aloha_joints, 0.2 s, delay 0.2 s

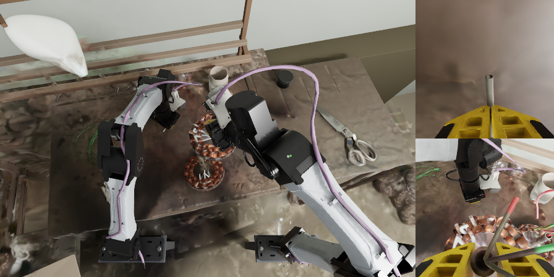R joints 39 78 87 -49 0 0, 296 -11 326, 60 48 -64, 63 -78 0, 16. L joints -11 134 109 -67 0 22, 435 164 30, -2 1 -100, -55 -83 1, 1. Camera 19 3 867, 39 0 -92, 0 -100 -1
[-0.194, 2.334, 1.909, -1.172, 0.000, 0.391, 0.01, 0.684, 1.360, 1.520, -0.854, 0.004, 0.006, 0.17]

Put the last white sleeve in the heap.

[-0.191, 2.288, 1.917, -1.210, 0.002, 0.394, 0.00, 0.686, 1.363, 1.523, -0.785, 0.007, 0.006, 0.00]
